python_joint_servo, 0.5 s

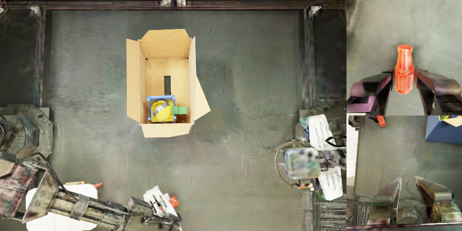R joints 9 -44 35 0 69 -1, -42 -236 259, -8 46 -88, 98 17 0, 25. L joints -25 35 -10 0 65 126, -196 15 21, 2 1 -100, 87 49 2, 27. Camera -11 -10 848, 10 1 -99, 1 -100 -1
right.servo_j([0.157, -0.766, 0.619, 0.008, 1.212, -0.012])
right.gripper.move(0.025)
left.servo_j([-0.428, 0.604, -0.171, 0.006, 1.136, 2.196])
left.gripper.move(0.027)

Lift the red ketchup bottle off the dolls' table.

right.gripper.move(0.026)
left.servo_j([-0.425, 0.591, -0.181, 0.006, 1.141, 2.197])
left.gripper.move(0.000)
